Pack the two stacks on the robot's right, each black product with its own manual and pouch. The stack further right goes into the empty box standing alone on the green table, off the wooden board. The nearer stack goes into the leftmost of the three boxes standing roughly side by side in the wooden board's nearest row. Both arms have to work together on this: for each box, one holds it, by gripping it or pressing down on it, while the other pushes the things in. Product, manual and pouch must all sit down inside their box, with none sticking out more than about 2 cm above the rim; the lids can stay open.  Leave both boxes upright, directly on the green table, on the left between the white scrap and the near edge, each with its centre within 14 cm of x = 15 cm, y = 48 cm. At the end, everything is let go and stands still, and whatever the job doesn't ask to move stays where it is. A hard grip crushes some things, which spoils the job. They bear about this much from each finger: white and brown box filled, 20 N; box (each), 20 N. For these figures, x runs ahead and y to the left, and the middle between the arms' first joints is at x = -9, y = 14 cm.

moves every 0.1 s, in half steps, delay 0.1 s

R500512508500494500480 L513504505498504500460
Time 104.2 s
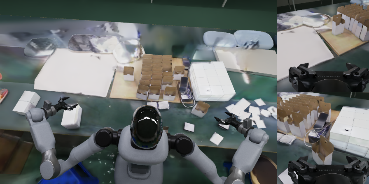C560 R667781356469561573593502538102e635747235 L380776382547558566581501442102e387746255

R501522516500488498480 L529506511498506500460
R502548532495478497485 L562516522496514501460e484466511
R507568544493470495500e563446571 L584522532494518501460e478458521
R510586547488458492500e581428606 L609530543492520502471
R513598542483450489500 L621532551492520502484
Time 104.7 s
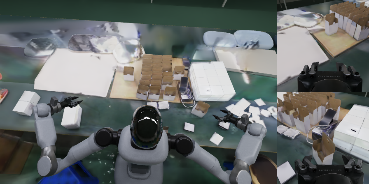C560 R667791364458564565583499555082e643741246 L392779388553560560575500434042e384742259

R513586534483448487500 L628532556495516503500
R515570523485450485500 L626530558497510505500
R515546511487460486500 L626534558e476478554
R513530502489470486500 L626532558500502502500e475472560
R508514498494484493500 L621538551496498503500
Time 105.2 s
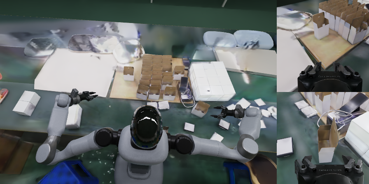C560 R669807371444575535552499585082e656726278 L422786404555563555570500429033e378738273

R504506497497494496500 L621536545496496501500
R503504495 L623532542496494501500
L621532535496492501500
L624528526495492503500
L622528518491490504500e498448619
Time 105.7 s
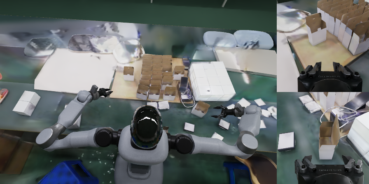C560 R669808370444577531548499588082e657724282 L451794417550565557576498435033e374731294

L622520510489488504500
L619514504487488507500
L616506499486486509500
L613502495486482511500
L609492492484480513500
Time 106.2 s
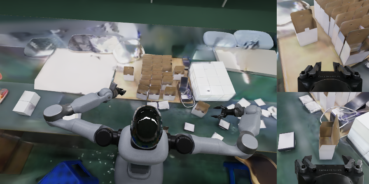C560 R669808370444577531548499588082e657724282 L480798420537574556586496448033e380717329

L606488489482478514500
L591482496484478511500
L577480499486480511500e608446599
L552482506491484508500e580460563
L534486507495490505500
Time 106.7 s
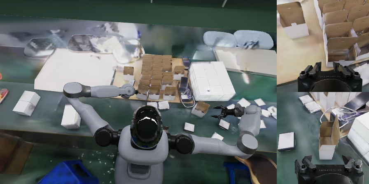C560 R669808370444577531548499588082e657724282 L503796417519586548594498466033e403704361

L513496505496494503500
L507494505
L498498502
hold
hold
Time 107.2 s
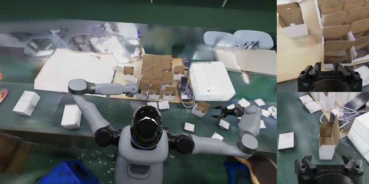C560 R669808370444577531548499588082e657724282 L506795418515587547595499469033e409702366

R495510503 L499508506
R489518506 L498518511
R478532511 L497540517
R470542514 L497554523
R462550516 L495566527
R460554516 L496568531
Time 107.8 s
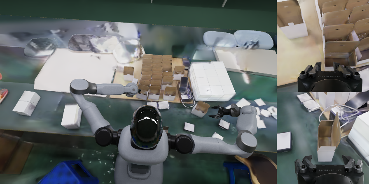C560 R665815373445577532549498587082e657724284 L506803422516587548595499469033e411706368

R462550514 L500564529
R466546511 L502558528
R471536510 L505548524
R477530507 L502540520
R485518505 L503528514
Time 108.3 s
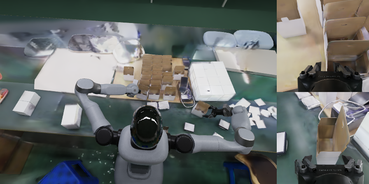C560 R658825377445577532548499588082e657723289 L507816429516587547595499469033e415712372

R492512502 L500520510
R496504501 L499512504
L498506500
L500504498
hold
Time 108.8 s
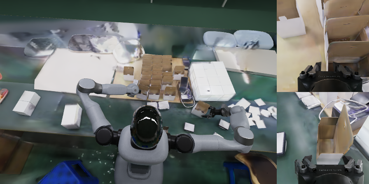C560 R656827378444577531548499588082e657723290 L507819431516587547595499470033e417713373

L500504498
hold
hold
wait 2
R500500500500500500464 L500500500500498500473
R500500500500500500464 L500500500500498500473
